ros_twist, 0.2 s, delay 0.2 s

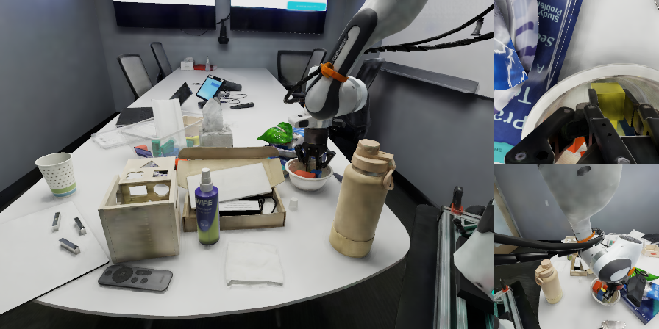R 457 -216 30, -4 0 -100, -100 1 4, 29. Camera 189 562 449, 51 -74 -45, -82 -58 2

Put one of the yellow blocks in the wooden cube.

twist: {linear: {x: 0.004, y: 0.024, z: 0.267}, angular: {x: 0.00, y: 0.00, z: 0.00}}
gripper: {position: 0.000}
